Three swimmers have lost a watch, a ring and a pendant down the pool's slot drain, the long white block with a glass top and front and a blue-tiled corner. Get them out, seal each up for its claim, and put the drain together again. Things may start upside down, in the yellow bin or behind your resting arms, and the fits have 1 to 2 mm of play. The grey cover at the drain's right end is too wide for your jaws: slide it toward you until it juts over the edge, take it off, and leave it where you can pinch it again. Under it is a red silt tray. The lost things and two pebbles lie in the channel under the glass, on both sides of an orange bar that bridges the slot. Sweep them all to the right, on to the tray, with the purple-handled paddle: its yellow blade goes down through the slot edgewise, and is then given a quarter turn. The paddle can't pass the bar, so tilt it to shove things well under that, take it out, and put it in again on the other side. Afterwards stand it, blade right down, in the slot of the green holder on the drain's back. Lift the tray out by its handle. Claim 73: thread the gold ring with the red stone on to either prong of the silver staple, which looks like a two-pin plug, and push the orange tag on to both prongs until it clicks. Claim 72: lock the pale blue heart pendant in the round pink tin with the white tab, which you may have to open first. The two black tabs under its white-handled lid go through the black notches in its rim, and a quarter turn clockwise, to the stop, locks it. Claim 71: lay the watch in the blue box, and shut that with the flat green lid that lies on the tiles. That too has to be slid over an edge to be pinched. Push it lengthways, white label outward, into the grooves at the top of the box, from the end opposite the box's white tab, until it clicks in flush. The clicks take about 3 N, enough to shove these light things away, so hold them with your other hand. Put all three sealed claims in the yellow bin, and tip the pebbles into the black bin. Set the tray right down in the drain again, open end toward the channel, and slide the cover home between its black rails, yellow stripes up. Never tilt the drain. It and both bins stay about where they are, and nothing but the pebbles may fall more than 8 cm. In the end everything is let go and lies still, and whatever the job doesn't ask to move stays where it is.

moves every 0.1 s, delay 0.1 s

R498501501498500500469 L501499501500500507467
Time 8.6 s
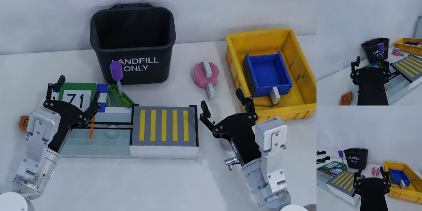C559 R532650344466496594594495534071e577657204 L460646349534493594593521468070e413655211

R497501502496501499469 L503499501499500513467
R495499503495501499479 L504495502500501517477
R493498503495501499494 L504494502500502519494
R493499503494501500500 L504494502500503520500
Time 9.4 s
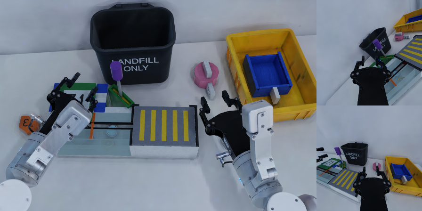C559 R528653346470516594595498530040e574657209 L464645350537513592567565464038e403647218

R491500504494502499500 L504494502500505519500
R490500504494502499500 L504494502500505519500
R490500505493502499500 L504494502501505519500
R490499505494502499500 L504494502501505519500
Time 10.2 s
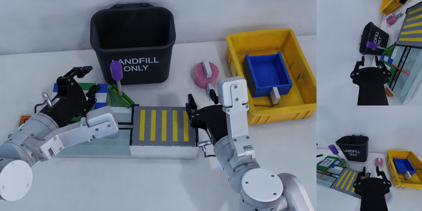C559 R523657349477535591597500524040e565658218 L467643351540531586521589459038e395635229

R489500505494502499500 L503494503501507519500
R489500505494502499500 L502494503501507518500
R488501505494503499500 L503494503501508518500
R488500505494503499500e490495518 L502494504500508518500
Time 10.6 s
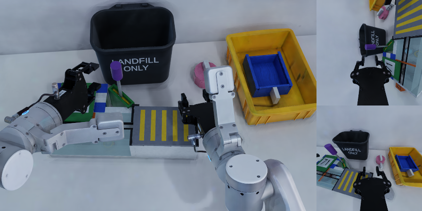C559 R518658351482545587598501520040e559657224 L469641352540542582488591459038e393627236

R488501504493502499500e493494519 L502494504500509517500
R491500505494502498500 L503493504501509517500
R489499505494503499500 L503493503501509517500
R488500504493503500500 L505493503501510517500
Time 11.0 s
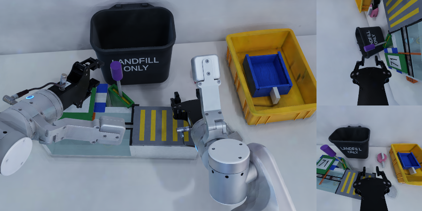C559 R515660352486553583599500517040e555655230 L470640353539550578465586463038e393621240

R488499504493502500500e490492518 L504493503501511516500
R489499504494502499500e493491519 L504493503501511516500
R492499505494503497500 L503493504501511516500
R490500504493503499500 L505493504501511516500
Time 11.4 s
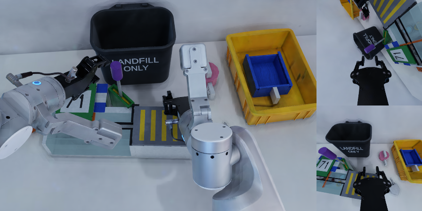C559 R512661353491562578599500512040e549653236 L472638353539558572440575472038e395614246

R488500503494502500500e485490514 L504493504501511516500
R490500503494503500500e489490515 L505493503501512515500
R492501504493503499500 L504493503500512515500
R491500504493502499500 L503494503500512515500
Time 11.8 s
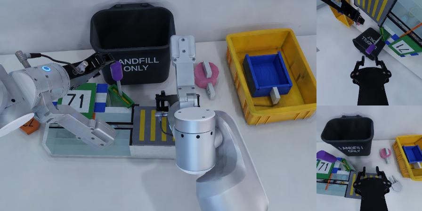C559 R508662354494571571600501508040e542648242 L474636354537566565419558487038e398607251

R492500503494502500500 L504493504501513514500
R495501503494503499500 L504494504501513514500
R494503502493503499500 L504494503500513514500
R494503502493503499500 L504495503500514514500
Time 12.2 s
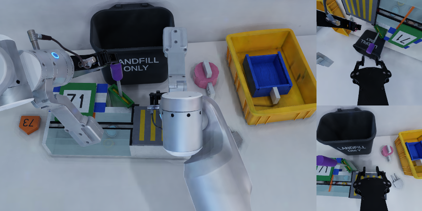C559 R506664354497577564600500504040e539645246 L475635354535573559409542502038e401602255

R496502502494503499500 L504495504500514513500
R497502502494502499500 L504497503500514513500
R496503502494502499500 L504497503500514513500
R497504502495502499500 L503498503500514512500
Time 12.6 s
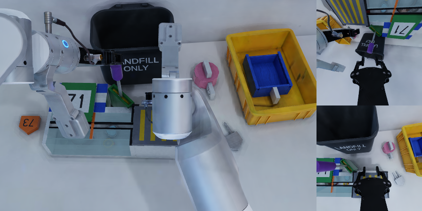C559 R505666354500583556600500500040e538640251 L476634355532579553405524522038e407596260

R498504502496502499500 L503499503500515512500
R499505502 L502501502499515512500
R499506501e512496508 L503502502499515511500e514473507
R500504500e516497508 L502501501500508506500e507474503
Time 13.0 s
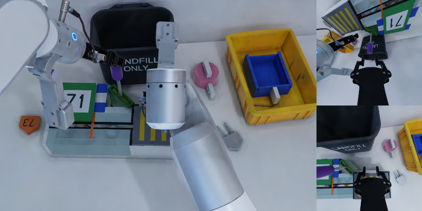C559 R503668354500585553600501499040e539638254 L478635356530584545410509544038e412590263

R505502502 L496501503500504506500
R502502502 L498504503500505505500
R500504501 L501507501500506505500
R501504501e514495508 L501506501499505504500e507482501
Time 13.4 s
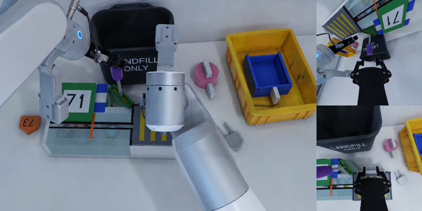C559 R504669355501584554600500499040e543637255 L478637356528586544413503549038e415584264

R501502500e514495508 L500503501499503502500e505483500
R506499503 L496498503
R501498501 L499499501
R500499501
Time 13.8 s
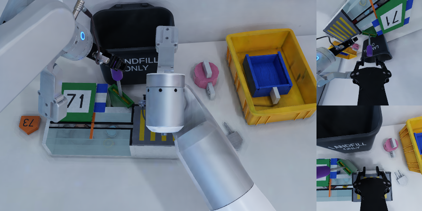C559 R504670355501585553600499499040e546637257 L478637356527587542414502552038e416581264

hold
R500499496500500500489 L500501501
R500499492501500500489 L500502501
R500501490501500501493 L500503500
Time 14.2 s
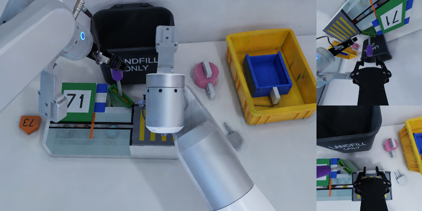C559 R504669354501584554600499499032e546638256 L478638357527586542414502552038e416580264

R500503489501500500500e514506496 L501504500e502488499
R501503487502500500500e498514485 L501504500500500501500e503485499
R501504485503500500500e492518478 L498501501501500503500
R497505478502500501500 L500501501
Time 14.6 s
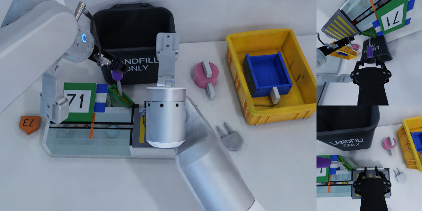C559 R505669349502581558600498498031e545643249 L478639357526587543414501551038e417577264

R497504475503500501500 L501503500
R495504482e497512482 L501503500e503491499
R499504493 L501504500e504489499
R501490499503498499500 L499502501
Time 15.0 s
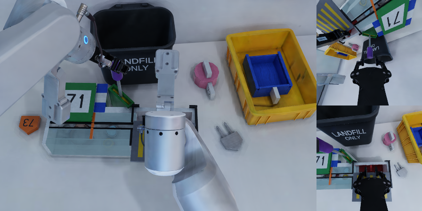C559 R504670343501580560600499499031e543648242 L478640357526587542414501551038e418576264

R501478499506496498500 L500501501501500501500
R501480494509491496500 L501502501
R501489489510487495500 L501503500
R504496486511486493500e555504498 L501503500e505491500
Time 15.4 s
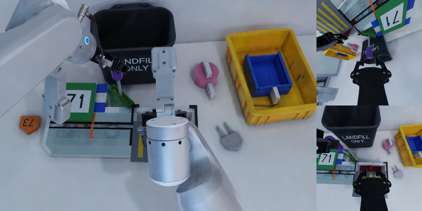C559 R503663342497573568599495510031e550649241 L478640357526586543414500551038e418574263

R505495485512486492500e559498502 L501504500e506490500
R506494486512486491500 L499501501
R504493486512486491500 L500501501
R502495485512486491500 L501502501
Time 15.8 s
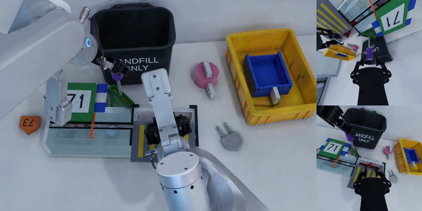C559 R504660336490561578594481528031e570648240 L478642357526586543414500551038e419572263

R502495484512487491500e548481503 L501503500
R502495484512487492500e546477504 L500504500e504494500
R502493486513487491500 L500504500500499501500e505493500
R502495485513487491500 L500501501
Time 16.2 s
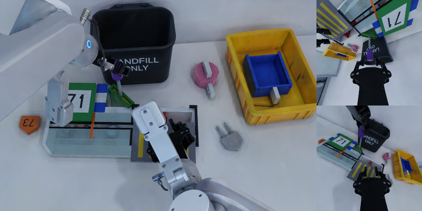C559 R504658330481549585585464539031e586641240 L478643358525587543414500551038e420572263

R500496483513487491500 L501501500
R500498483513488491500 L501502500
R499499484512489491500 L500503500
R500501484512489490500 L500503500
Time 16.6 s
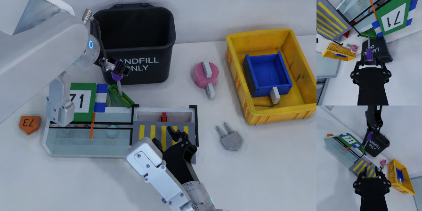C559 R503656323470534589570444544031e598633238 L479643358525586544414499551038e421571264

R500501484513489490500 L500504500
R500504484513490490500 L501504500e505495500
R500505484513490490500 L501504500e505495500
R501507485513490490500 L499501501
